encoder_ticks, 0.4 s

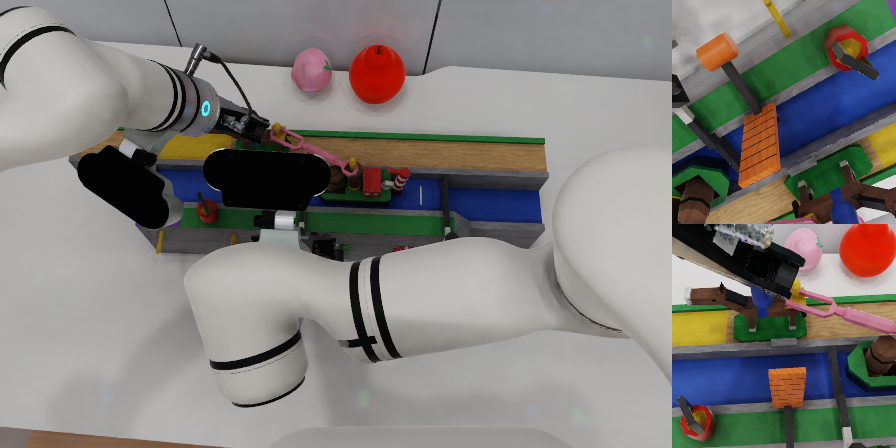R joints 108 119 -152 -66 57 77 109, 346 99 143, 50 1 -86, 2 -100 0, 31. L joints -45 -82 115 84 122 64 -14, 481 164 177, 45 -24 -86, 48 88 0, 18. Camera 112 40 771, 38 2 -93, 6 -100 0
3278,3406,314,1299,2697,2924,3291,31,1533,1110,3359,3004,3441,2780,1890,18

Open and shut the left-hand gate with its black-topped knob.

3282,3415,289,1328,2710,2894,3286,31,1533,1110,3359,3004,3441,2780,1890,6
